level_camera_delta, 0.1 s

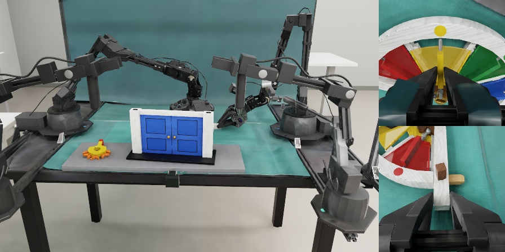R 124 463 1198, -83 56 2, 2 0 100, 19. L -3 441 1127, -7 98 18, -93 0 -36, 6. Camera 477, 0 36 93, 100 0 0

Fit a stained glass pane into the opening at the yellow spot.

R500500500500500500494 L500500499500500500498
